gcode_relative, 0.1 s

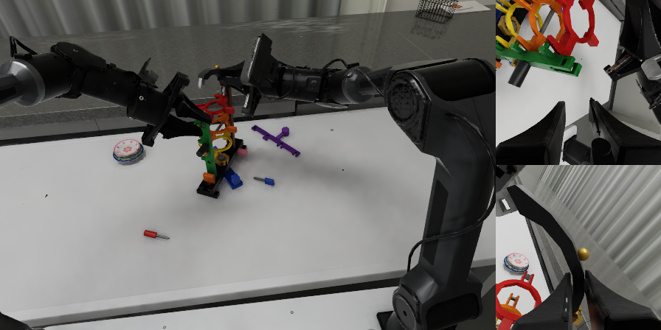R 445 -29 240, 51 85 -11, 72 -35 59, 10. L 326 24 215, 19 -78 -60, 11 -59 80, 25. Camera -172 -31 582, 72 -4 -70, -9 -99 -4

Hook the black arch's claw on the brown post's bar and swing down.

T1 G91 G1 X-0.8 Y0.1 Z0.0 A0.0 B0.0 C0.0 S0.0
T2 G91 G1 X0.0 Y0.0 Z0.0 A0.0 B0.0 C0.0 S25.2
